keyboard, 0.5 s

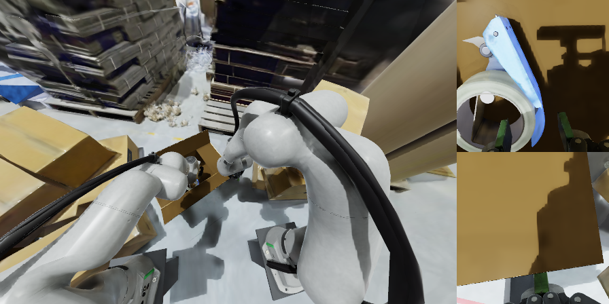R 143 827 338, 19 95 -24, 81 -1 59, 0. L -179 1084 425, 0 100 -1, 81 0 59, 52. Camera 1163, 8 82 56, 100 -9 0

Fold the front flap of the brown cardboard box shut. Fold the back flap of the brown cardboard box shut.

L> r112 x1
